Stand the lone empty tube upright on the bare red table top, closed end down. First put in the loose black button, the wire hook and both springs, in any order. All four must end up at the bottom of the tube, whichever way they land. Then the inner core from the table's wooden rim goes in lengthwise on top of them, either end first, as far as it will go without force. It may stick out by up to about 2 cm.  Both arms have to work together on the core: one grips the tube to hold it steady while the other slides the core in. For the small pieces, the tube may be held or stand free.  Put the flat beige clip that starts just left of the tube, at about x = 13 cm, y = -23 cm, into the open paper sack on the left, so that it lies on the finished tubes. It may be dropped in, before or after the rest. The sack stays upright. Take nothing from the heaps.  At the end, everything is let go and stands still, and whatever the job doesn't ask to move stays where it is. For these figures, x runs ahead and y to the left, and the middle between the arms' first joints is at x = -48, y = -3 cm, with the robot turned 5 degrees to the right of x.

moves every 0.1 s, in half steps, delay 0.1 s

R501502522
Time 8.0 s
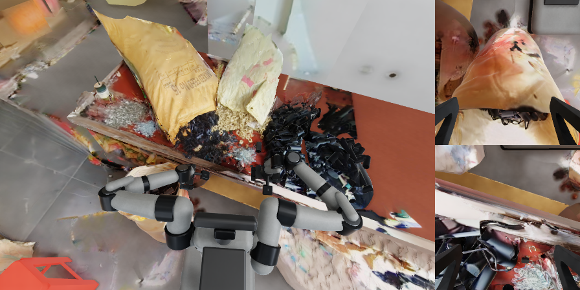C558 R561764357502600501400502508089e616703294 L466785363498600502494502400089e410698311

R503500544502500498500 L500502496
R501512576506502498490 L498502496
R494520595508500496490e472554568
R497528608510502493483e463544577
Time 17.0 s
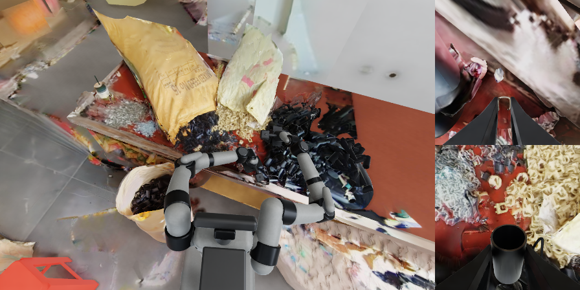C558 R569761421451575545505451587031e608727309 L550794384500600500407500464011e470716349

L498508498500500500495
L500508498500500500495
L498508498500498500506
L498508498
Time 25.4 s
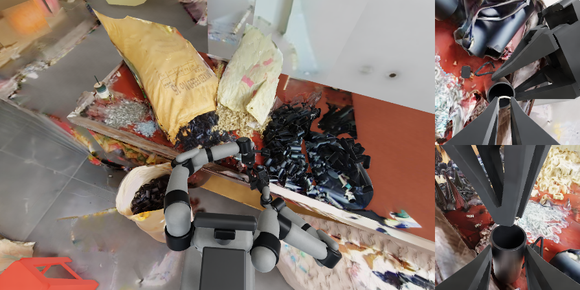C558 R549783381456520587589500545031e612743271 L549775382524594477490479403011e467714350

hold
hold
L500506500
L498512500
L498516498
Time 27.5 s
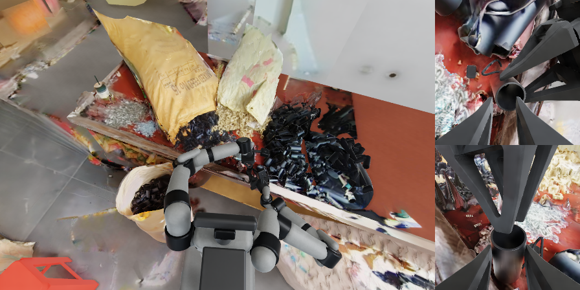C558 R549783381456520587589500545031e612743271 L549778386520595478487480403022e472714349

L531512546511528513500
L524532527509526513500
L519542509509524511500
L512544497506518508500
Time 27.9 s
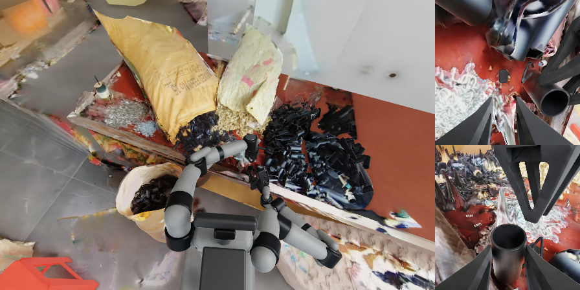C558 R549783381456520587589500545031e612743271 L553783394507598483473485405022e483711349

L507542492502514506500
L506524494502506502500
L506508496
L504500500
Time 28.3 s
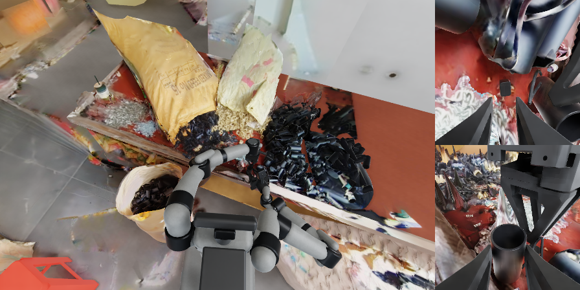C558 R549783381456520587589500545031e612743271 L553788393504598483468485406022e486713348

hold
L504498500
hold
hold
hold
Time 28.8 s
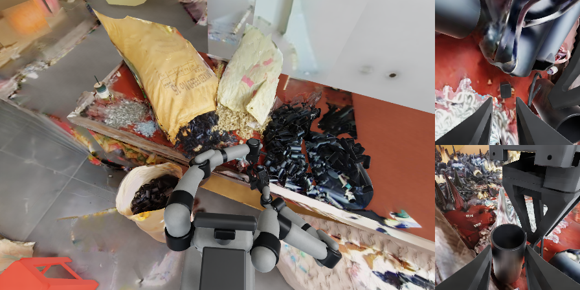C558 R549783381456520587589500545031e612743271 L554788393504599483468486406022e486713348

hold
L500506498
L500510496500498500500
L499518492498496500500
L499522490498494500500
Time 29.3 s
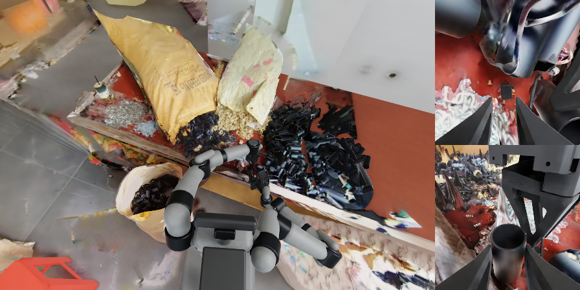C558 R549783381456520587589500545031e612743271 L554790392504599484469486406022e486714348

L499522492
L502520494
L504514496
L502512496
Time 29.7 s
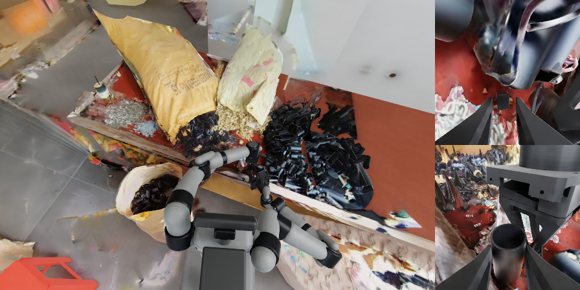C558 R549783381456520587589500545031e612743271 L554793391505598483471485405022e486716348

L500508498
L500504500
L500504500500500500495
L500504500500500500495
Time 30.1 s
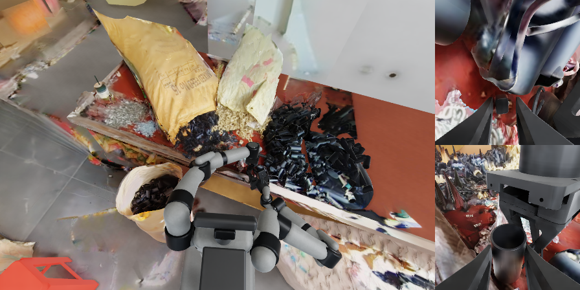C558 R549783381456520587589500545031e612743271 L554793391505598483471486405020e486716348

L500504500500500500492
L498504500498500500493
L498502498498500500494
L498502498498500500495
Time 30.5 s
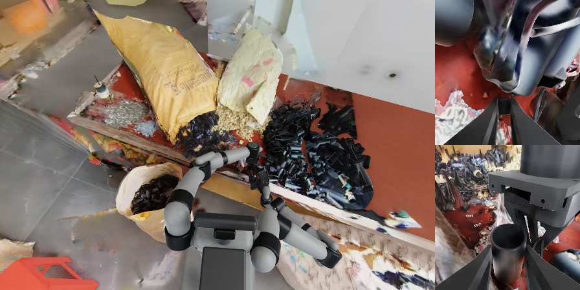C558 R549783381456520587589500545031e612743271 L554794391505599484471486405011e486716348

L498502498500500500495
L500502498500500500495
L500502498500500500506
hold
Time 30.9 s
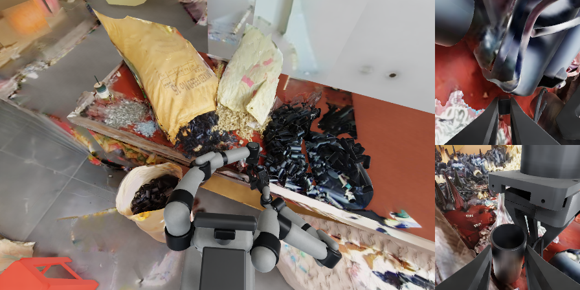C558 R549783381456520587589500545031e612743271 L554794391505599484471486405011e486716348

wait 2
L500488500498498500500
L498472502498496498500
L498440504496488492500
L497414510495482488500
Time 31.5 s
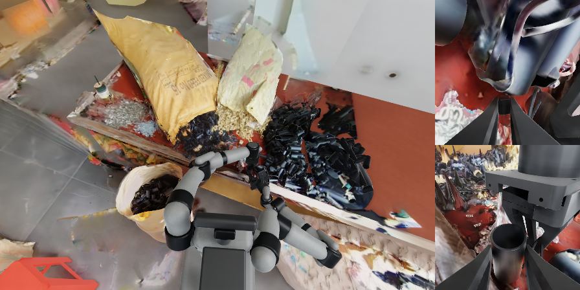C558 R549783381456520587589500545031e612743271 L554792390506598481472484405011e485715348

L493412510495480488500
L488428501495482490500
L483448477495484490500
L476460461495482488500
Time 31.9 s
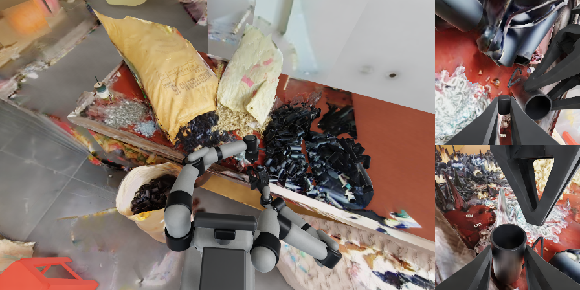C558 R549783381456520587589500545031e612743271 L552778388517596477484480403011e476712349

L478478465497486490500
L478492475500490494500
L485504489500494498500
L494506496
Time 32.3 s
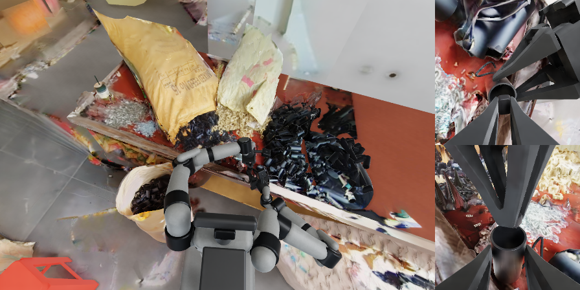C558 R549783381456520587589500545031e612743271 L548776381523595477489479403011e468714350

hold
L502496504
L502492506
L502492506
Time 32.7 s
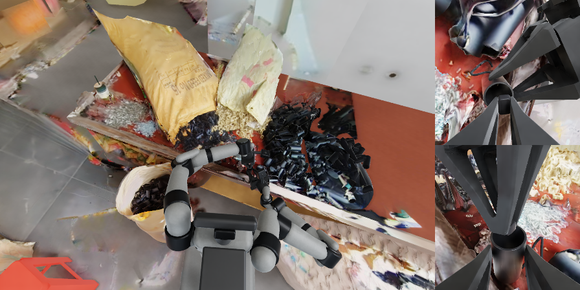C558 R549783381456520587589500545031e612743271 L548777381523595477489479403011e467715350

L500494504
L500496502
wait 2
L502502504
L504506504
L504506504500498498514
L504502502500500498510
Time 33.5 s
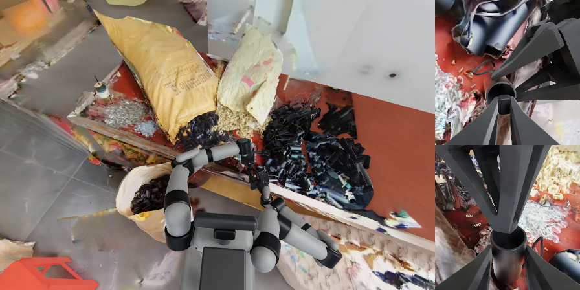C558 R549783381456520587589500545031e612743271 L549777382523595478490480403014e468715350

L502502500500500500506
hold
hold
hold
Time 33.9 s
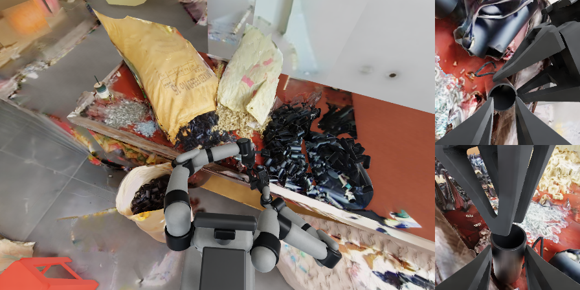C558 R549783381456520587589500545031e612743271 L549777382523595478490480403021e468715350

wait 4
L496496500502506500500
L492490503504512500500
L474494508510534497500
L457500513516552497500
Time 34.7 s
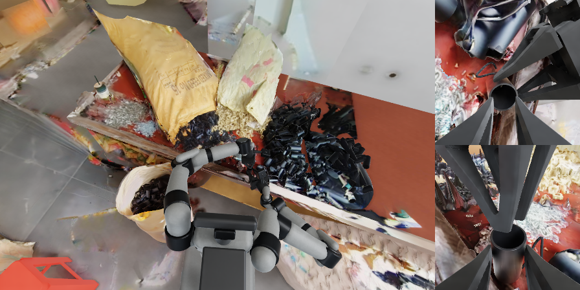C558 R549783381456520587589500545031e612743271 L549775382523595478479483404021e465713349

L447508513518560499500
L449510517518562501500
L457510515518564501500
L459512515518564499500
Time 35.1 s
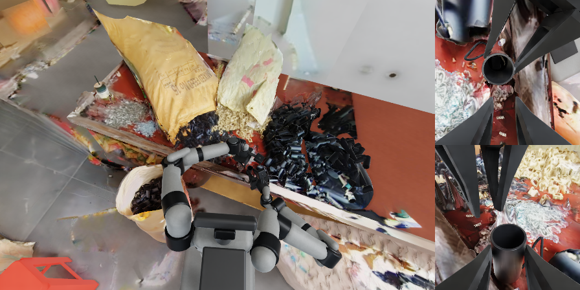C558 R549783381456520587589500545031e612743271 L541777385516597482443494418021e457710348

L459514517518564499500
L459516519518562501500
L461518520518562501500
L463520522518564499500
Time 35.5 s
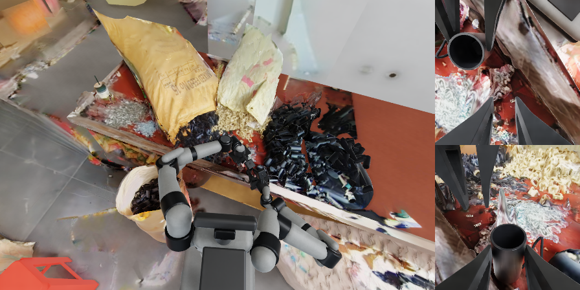C558 R549783381456520587589500545031e612743271 L534780388510599490409505458021e453709347

L470524526518562499495
L474530528516558497495
L489528521512544497500
L504528508508534497500
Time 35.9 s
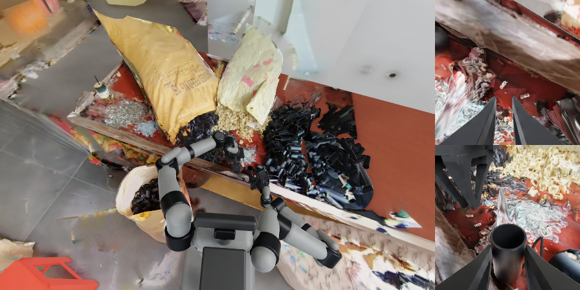C558 R549783381456520587589500545031e612743271 L527786394507600498400507497015e453711347

L510518499504518498500
L506504498502506498500
hold
hold
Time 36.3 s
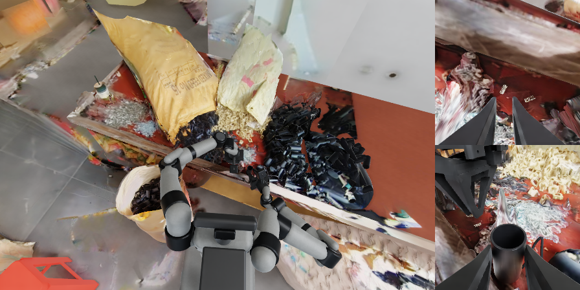C558 R549783381456520587589500545031e612743271 L528788393508600499400508505015e455713348

hold
hold
hold
hold
hold
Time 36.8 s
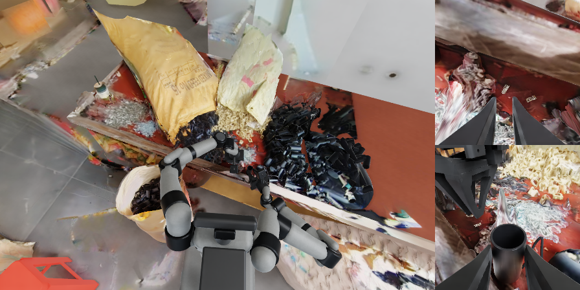C558 R549783381456520587589500545031e612743271 L529788393508600500400508506015e455713348

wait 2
L502506500
L502512500
L502518498
L502520496
L502518496
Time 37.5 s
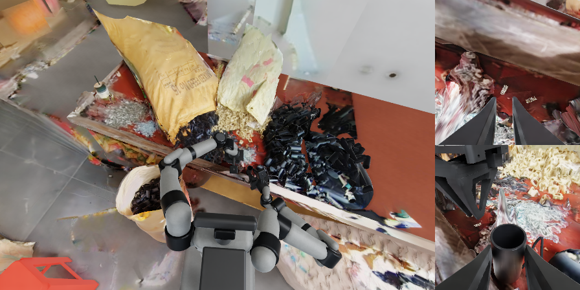C558 R549783381456520587589500545031e612743271 L529790393509600500401508506015e455714348

L502516498
L504514498
L502514498
L502514498
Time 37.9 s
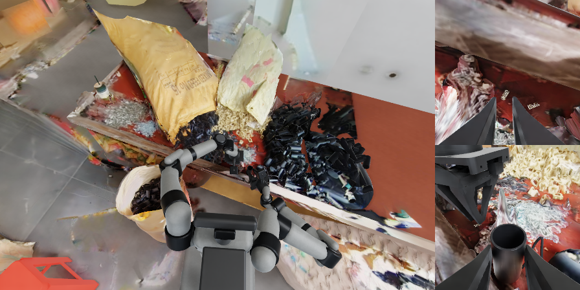C558 R549783381456520587589500545031e612743271 L529792394509600501401509505015e455715348

L502514498
L502512498
L502510498
L502508498498500500495
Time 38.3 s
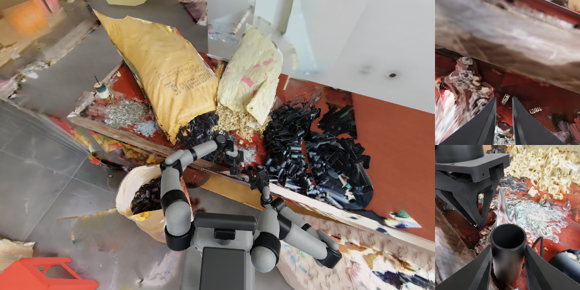C558 R549783381456520587589500545031e612743271 L529793394509600501401509505015e456716348

L502506496498500500495
L502504496498500500495
L502502496498500500495
L502502496498500500495
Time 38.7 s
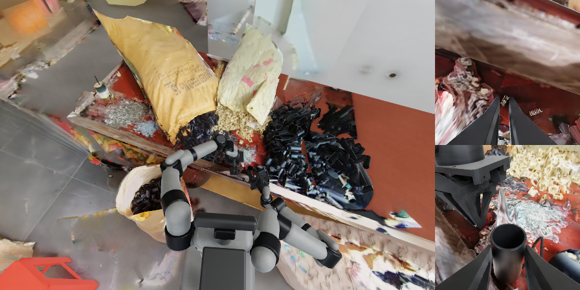C558 R549783381456520587589500545031e612743271 L529794394509600500401509505003e456716348

hold
hold
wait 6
L498488498496488500500
L498472496494476500500
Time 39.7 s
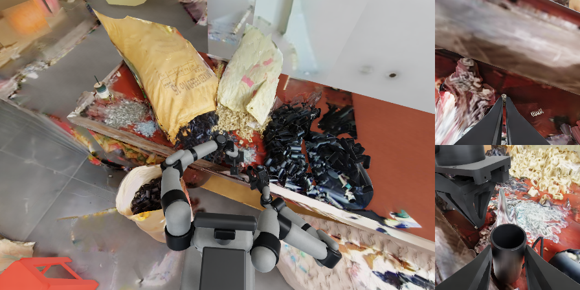C558 R549783381456520587589500545031e612743271 L530794393509600499400509503003e456716348

L502454494490456503500
L504444494486442503500
L513444491484436503500
L517452487484436505500
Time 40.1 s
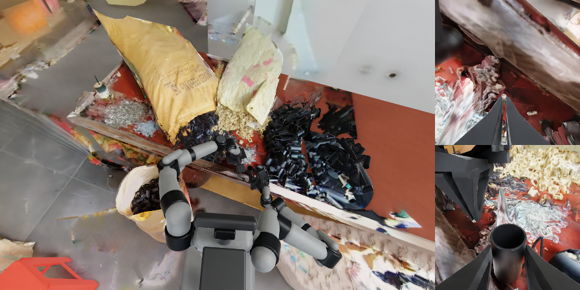C558 R549783381456520587589500545031e612743271 L532785390511599491407507463003e453713347

L523460485482434505500
L527462484484434503500
L531464486484436503500
L539462482484438501500
